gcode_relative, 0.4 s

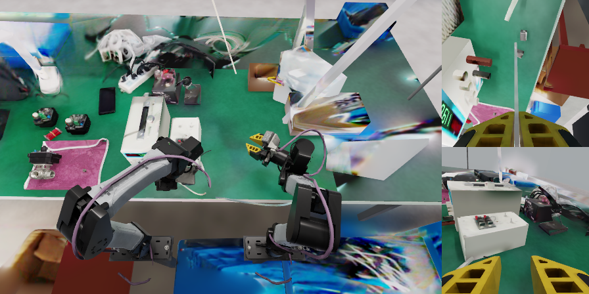R 321 -147 191, 53 85 -5, 84 -51 20, 24. L 203 161 137, 17 40 -90, -98 -7 -21, 3. Camera -110 -26 895, 51 -2 -86, 0 -100 2

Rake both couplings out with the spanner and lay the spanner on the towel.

T1 G91 G1 X0.0 Y0.0 Z0.0 A0.0 B0.0 C0.0 S23.8
T2 G91 G1 X-0.9 Y5.7 Z-0.2 A-0.2 B-0.4 C0.1 S0.0
